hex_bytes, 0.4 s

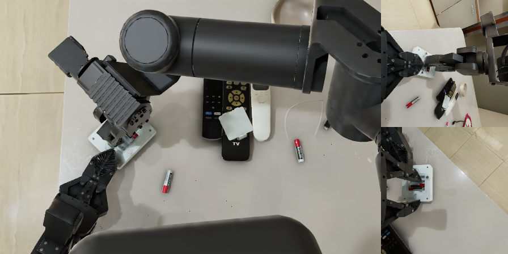R -89 842 156, -2 100 -2, 70 3 71, 49. L -125 825 93, 37 45 82, 89 8 -45, 0. Camera 869, 2 98 18, 100 -2 0

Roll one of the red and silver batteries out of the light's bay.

8197FA79B8BF80F7F7AEC8047FE806800800800FFF
